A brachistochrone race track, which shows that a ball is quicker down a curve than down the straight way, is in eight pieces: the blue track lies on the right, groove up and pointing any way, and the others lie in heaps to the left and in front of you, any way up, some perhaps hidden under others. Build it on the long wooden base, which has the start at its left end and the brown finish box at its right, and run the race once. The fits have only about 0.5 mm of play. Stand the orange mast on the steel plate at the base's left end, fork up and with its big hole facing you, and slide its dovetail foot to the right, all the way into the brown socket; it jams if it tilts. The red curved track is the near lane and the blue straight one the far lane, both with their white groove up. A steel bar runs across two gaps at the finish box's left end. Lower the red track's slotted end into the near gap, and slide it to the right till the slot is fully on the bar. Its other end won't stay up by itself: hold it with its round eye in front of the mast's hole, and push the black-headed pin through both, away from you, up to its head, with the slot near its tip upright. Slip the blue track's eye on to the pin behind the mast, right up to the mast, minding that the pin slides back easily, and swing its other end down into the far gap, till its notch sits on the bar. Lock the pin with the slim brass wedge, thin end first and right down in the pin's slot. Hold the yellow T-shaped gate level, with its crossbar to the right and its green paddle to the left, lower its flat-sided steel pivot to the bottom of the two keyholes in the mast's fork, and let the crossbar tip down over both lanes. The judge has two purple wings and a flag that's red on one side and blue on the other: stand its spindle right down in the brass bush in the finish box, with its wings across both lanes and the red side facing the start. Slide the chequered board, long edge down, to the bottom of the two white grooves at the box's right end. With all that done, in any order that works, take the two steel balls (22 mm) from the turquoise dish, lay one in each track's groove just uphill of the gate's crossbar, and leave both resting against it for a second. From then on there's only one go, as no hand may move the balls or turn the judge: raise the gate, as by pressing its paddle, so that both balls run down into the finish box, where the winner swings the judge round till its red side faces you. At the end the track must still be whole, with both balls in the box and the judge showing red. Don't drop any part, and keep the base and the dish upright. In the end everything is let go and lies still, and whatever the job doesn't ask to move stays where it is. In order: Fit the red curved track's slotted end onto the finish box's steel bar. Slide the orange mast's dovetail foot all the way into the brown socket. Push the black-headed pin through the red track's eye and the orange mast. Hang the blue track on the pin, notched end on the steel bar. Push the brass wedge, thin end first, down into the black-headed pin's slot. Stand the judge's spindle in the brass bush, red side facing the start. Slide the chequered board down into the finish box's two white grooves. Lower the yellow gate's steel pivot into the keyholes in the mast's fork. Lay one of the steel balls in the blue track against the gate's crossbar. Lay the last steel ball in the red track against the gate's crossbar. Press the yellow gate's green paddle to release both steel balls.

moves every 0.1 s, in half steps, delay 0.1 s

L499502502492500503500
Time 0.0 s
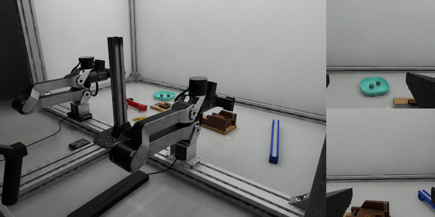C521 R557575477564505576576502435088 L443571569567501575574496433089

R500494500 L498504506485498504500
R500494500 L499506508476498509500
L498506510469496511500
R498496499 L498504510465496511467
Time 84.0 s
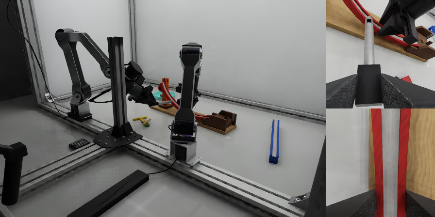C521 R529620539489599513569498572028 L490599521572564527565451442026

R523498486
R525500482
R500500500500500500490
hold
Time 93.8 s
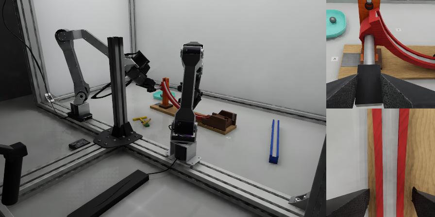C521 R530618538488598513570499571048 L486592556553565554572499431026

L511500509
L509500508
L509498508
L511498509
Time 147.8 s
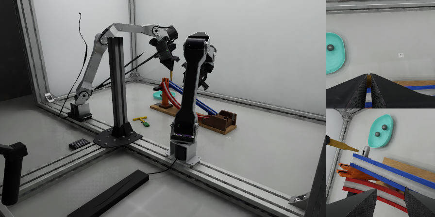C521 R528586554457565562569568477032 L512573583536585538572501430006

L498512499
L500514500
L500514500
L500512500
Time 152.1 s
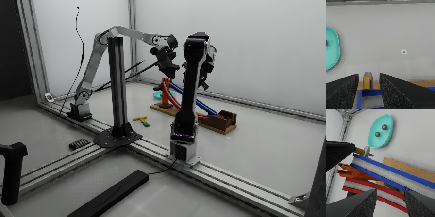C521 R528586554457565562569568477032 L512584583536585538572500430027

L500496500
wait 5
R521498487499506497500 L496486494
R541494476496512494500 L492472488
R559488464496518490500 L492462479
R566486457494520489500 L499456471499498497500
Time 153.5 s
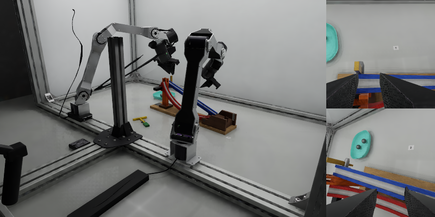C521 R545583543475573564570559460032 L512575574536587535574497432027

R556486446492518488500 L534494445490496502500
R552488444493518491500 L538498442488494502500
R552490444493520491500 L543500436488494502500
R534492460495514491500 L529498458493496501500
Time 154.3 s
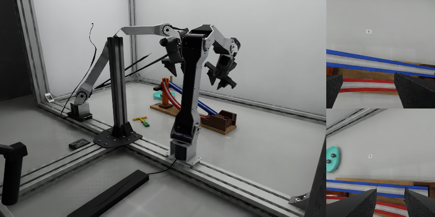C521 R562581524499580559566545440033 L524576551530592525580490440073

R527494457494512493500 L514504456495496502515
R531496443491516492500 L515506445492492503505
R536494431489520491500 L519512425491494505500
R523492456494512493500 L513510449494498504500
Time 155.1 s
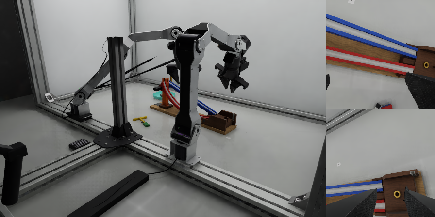C521 R573579504517586548556532424033 L528581530523595519585490449088

R523494425489518491500 L505540433495494507500
R521494424489518491500 L503540438495492507500
R513494449493512495500 L502528460496496505500
R510496452493512495500 L498528458496496505500
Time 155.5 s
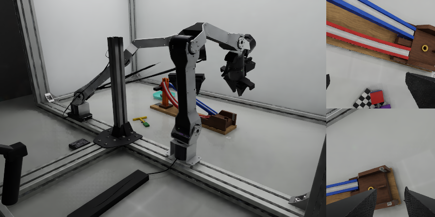C521 R577578492526588540549524416033 L529589518518597517587492452088

R509498443490514493500 L496532448498492506500
R510498430488518493500 L495538435498494506500
R506496455493512495500 L494532452
R502496466495508496500 L493530460498496506500
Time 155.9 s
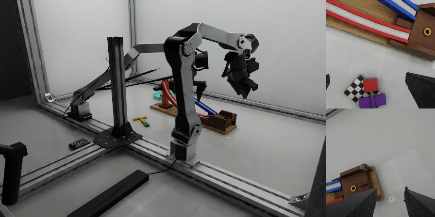C521 R579578482532589532542517411033 L528595508515598516589494456088

R502500466495508496500 L493534456498490506500
R502500460493508497500 L489544439498492506500
R502500470494506498500 L488534451499498506500
R502498486 L489528460500498504500
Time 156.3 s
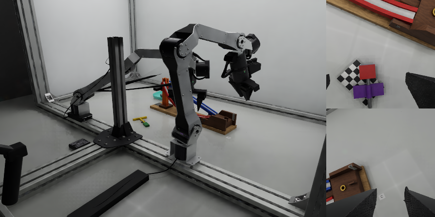C521 R579578476535589528538513409033 L527601499511598516592496460088

R500500496 L490528463498494504500
L488530462500494504500
L489530460
L491522475498498504500
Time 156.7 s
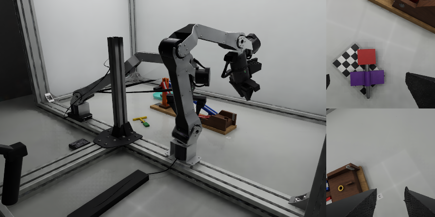C521 R579578476536589527538513408033 L525606493508598517593498464088

L494514482
L494512482499496502500
L494512484
L494512482
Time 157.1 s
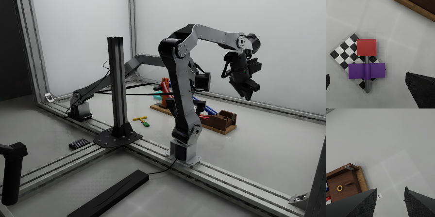C521 R579578476536589527538513408033 L524608490508598516594498466088

L494510484501498503500
L495512487
L495512487
L495506491
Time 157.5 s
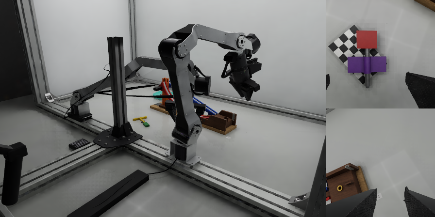C521 R579578476536589527538513408033 L523610487506598517594500467088

L497502497
hold
hold
hold
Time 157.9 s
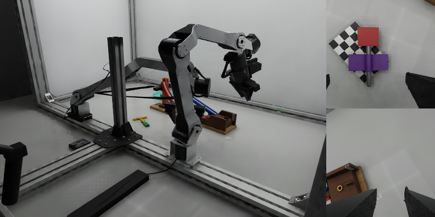C521 R579578476536589527538513408033 L523610487506598517594500467088

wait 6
L502514505
L506528511
L504540517
L499540517
L497532516
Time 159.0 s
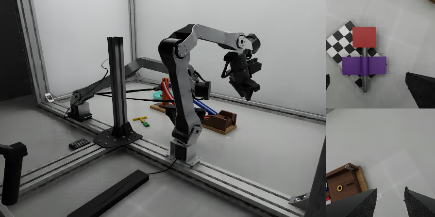C521 R579578476536589527538513408033 L524616488507598517595499468088

L498520510
L499516508
L501516509
L501516509
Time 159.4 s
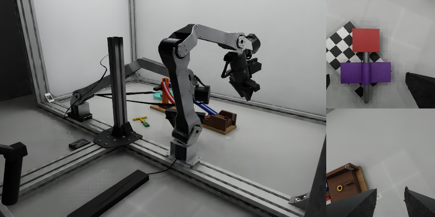C521 R579578476536589527538513408033 L524620489506598517595499468088

L501516509
L499518506
L498518506
L498512506
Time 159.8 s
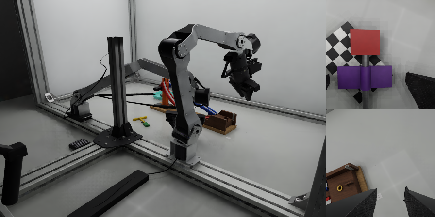C521 R579578476536589527538513408033 L524622489507598517595499468088

L499506506
L499504506
L499504506
L500504504
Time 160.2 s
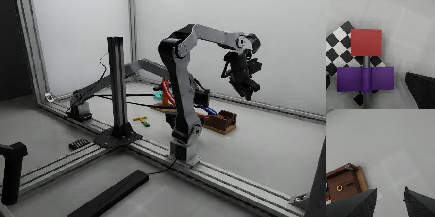C521 R579578476536589527538513408033 L524623489506598517595499468088

L500502504
hold
hold
hold
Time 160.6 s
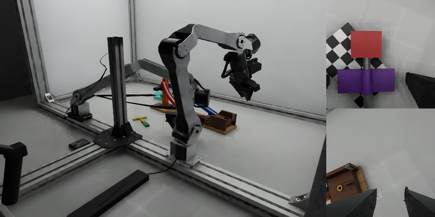C521 R579578476536589527538513408033 L524623490506598517595500467088

hold
L500500500499498502460
L500500500500498500460
L500500500500498500460
L498500499500500500460
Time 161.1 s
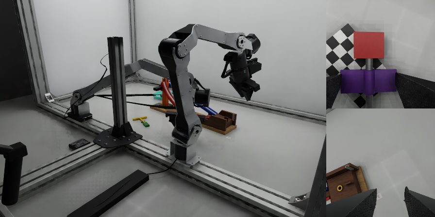C521 R579578476536589527538513408033 L524623490506598517595500467062

L500500500500500500460
L498502499500500500460
hold
hold
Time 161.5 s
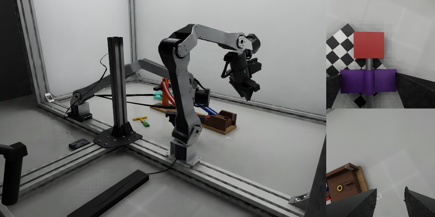C521 R579578476536589527538513408033 L524623490506598517595499467062

hold
hold
L500488500
L500476500
L503458499
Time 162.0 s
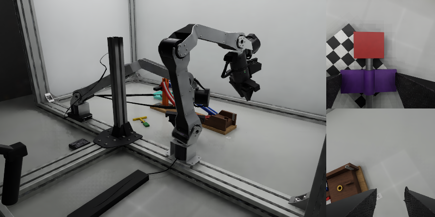C521 R579578476536589527538513408033 L523622490505598517595501467062

L507444499
L520442498492506492490
L529446497488510486490
L538462503486514481490
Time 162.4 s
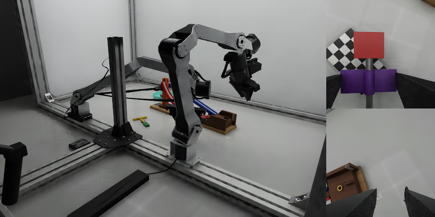C521 R579578476536589527538513408033 L525613490508599514593498464062

L546470504484520476490
L543480507485522474490
L539486510487522475490
L534484512489524474490
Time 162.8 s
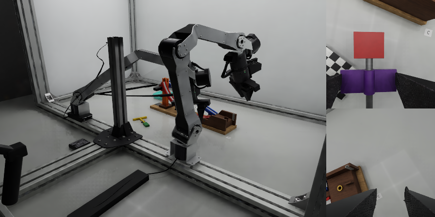C521 R579578476536589527538513408033 L535608491527596500584477451062

L534478512490524472490
R490502513498494504500 L527474514493522471490
R481502529499486508500 L524474515495522472490
R468504545496476514500 L519474517497522471490
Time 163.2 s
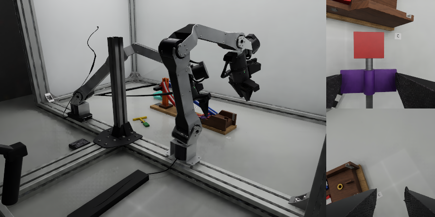C521 R577579477533591527540512409033 L541603493545589489567458439062

R462504553497470516500 L518474519498522469490
R453506558497468518500 L512484518500520470490
R450506557494468519500 L509494519503520468490
R443504556493466521500 L501510518504520469490
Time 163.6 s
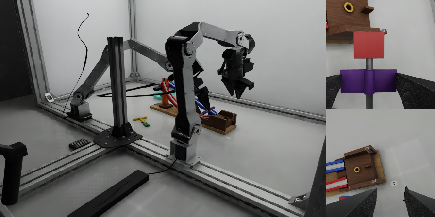C521 R569579486517594529556515418033 L545599496562576481546445430062

R442504556495466522500 L498518521504520469490
R438504554495466522500 L489518521506518470490
R437506551493466521500 L482516523509516469490
R434504548493466521500 L474510519510518467490
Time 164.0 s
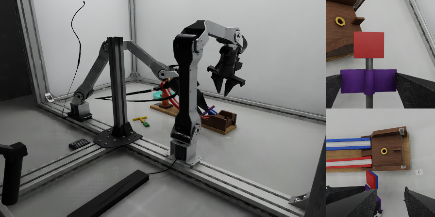C521 R557579496497596527570522432033 L545602500575562475523441422062

R431504544493466521500 L468508519512516468490
R457504529496478514500 L477506514507508483490
R456502527496480514500 L473500512507508483490
R442500530495474517500 L470488513511514470490
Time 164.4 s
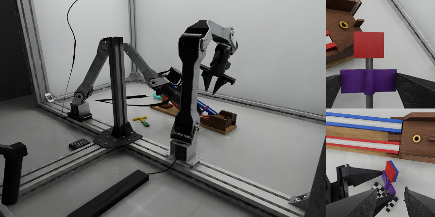C521 R547580501482596522578528443033 L540603502581551472506444417062

R452500525496480514500 L475492513507508479490
R453502523495482513500 L464500513509506484490
R449500522494480515500 L463488510513510475490
R455500520497480512500 L467486510509508478490
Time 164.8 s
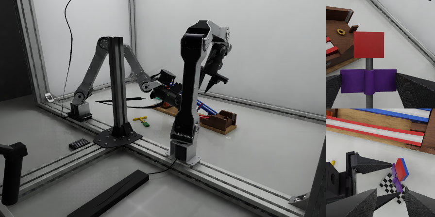C521 R538579506470594516582534453033 L534601504587538469491451413062

R468502514496486509500 L467492510509504484490
R474500511497490507500 L469490506509506484490
R476500509499490506500 L472486505507506483490
R479500508499492506500 L477488508506504485490
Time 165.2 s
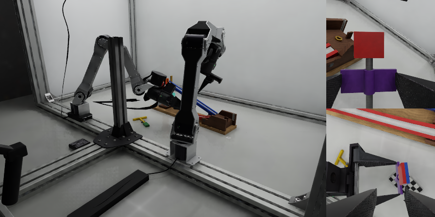C521 R533579507465593512584537459033 L528600506590531468483457411062

R487498505498496504500 L485490504504502491490
R494500504 L488490503503502493490
R497500503 L490488502504502491490
R497500503 L488486503504502491490
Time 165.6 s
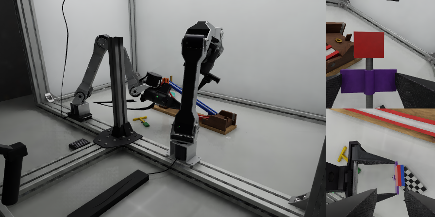C521 R531579508464593510584537460033 L525600507591527467480460410062

R497500503 L488488503504502491490
L488488503504502491490
L493490501503502493490
L497492501
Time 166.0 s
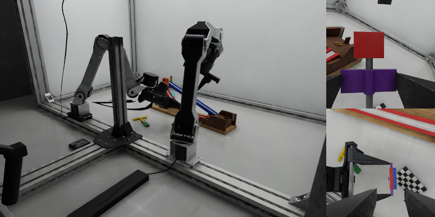C521 R531579508464593510584537461033 L522599507591524467477463410062

L502492501
L502492501
L502492501
L502492501
L502492501
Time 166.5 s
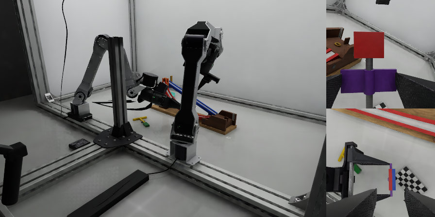C521 R531579508463592510584538461033 L522598507591524467477464410062

L502494501
hold
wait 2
R497512501
R493524501
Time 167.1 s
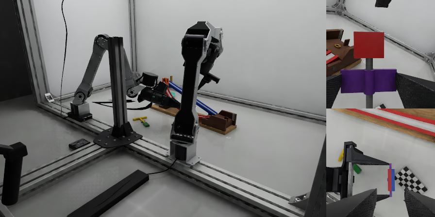C521 R531579509463592511584538461033 L522598507591523467476464410062

R488534503502498501500
R487536501
R488530502
R491524501
